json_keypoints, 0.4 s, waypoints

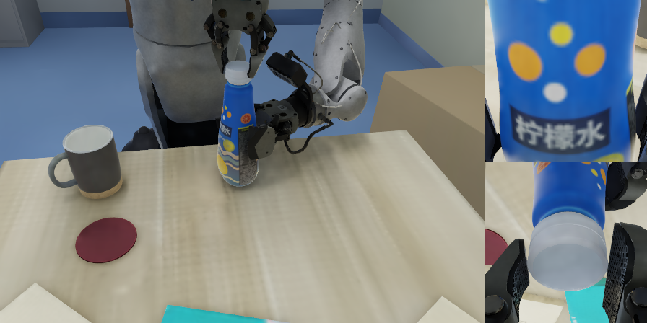R 231 97 216, 0 -1 -100, 34 94 -1, 43. L 236 90 102, 50 -87 1, -87 -50 0, 74. Camera 797 45 478, -79 8 -61, 9 100 2
{"right": {"points": [231.6, 97.7, 336.3, 220.5, 67.4, 216.5, 241.7, 126.5, 216.0]}, "left": {"points": [176.2, 193.7, 101.0, 195.5, 66.2, 101.8, 277.1, 113.3, 101.8]}}

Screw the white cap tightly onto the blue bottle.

{"right": {"points": [232.5, 96.9, 328.3, 213.0, 75.9, 208.4, 251.1, 117.9, 208.3]}, "left": {"points": [176.2, 193.8, 101.0, 206.1, 72.5, 101.8, 266.4, 107.4, 101.8]}}
